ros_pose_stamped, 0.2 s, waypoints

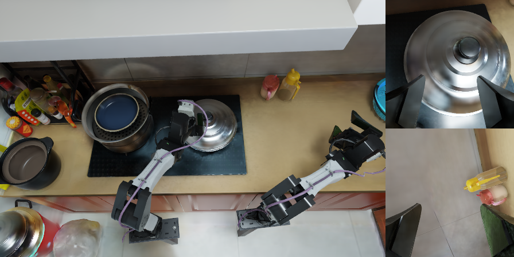R 270 -556 289, 78 -54 -31, -14 32 -94, 86. L 399 11 190, 81 -39 -44, -36 -92 15, 74. Camera -127 23 1152, 46 0 -89, -11 -99 -5
right_pose: {position: {x: 0.2702, y: -0.5556, z: 0.2895}, orientation: {x: -0.308, y: 0.747, z: -0.493, w: 0.322}}
right_gripper: {position: 0.0859}
left_pose: {position: {x: 0.3991, y: 0.0112, z: 0.1900}, orientation: {x: 0.841, y: -0.117, z: 0.502, w: 0.161}}
left_gripper: {position: 0.0744}

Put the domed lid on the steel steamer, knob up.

right_pose: {position: {x: 0.2702, y: -0.5555, z: 0.2895}, orientation: {x: -0.307, y: 0.748, z: -0.492, w: 0.322}}
right_gripper: {position: 0.0870}
left_pose: {position: {x: 0.4134, y: -0.0160, z: 0.2062}, orientation: {x: 0.807, y: -0.173, z: 0.540, w: 0.164}}
left_gripper: {position: 0.0747}
